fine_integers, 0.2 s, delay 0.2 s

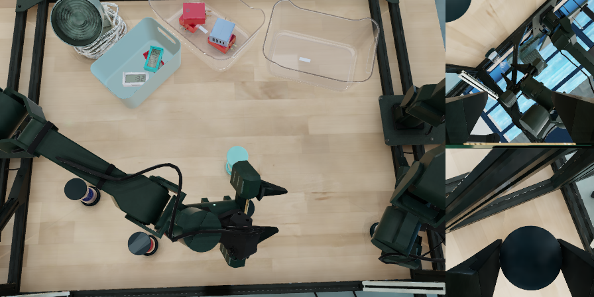R -259 -374 114, -25 -30 -92, -92 38 12, 46. L -228 -108 202, 11 -93 -34, 74 -15 65, 80. Camera -308 -4 909, 27 -2 -96, -4 -100 1
-25871,-37353,11449,15558,-22708,1572,4566,-22759,-10768,20211,17405,8628,-4588,7950

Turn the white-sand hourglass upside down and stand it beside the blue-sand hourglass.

-25240,-36619,12904,16150,-22616,-1156,0,-23108,-12188,20344,17237,6472,-4282,7980
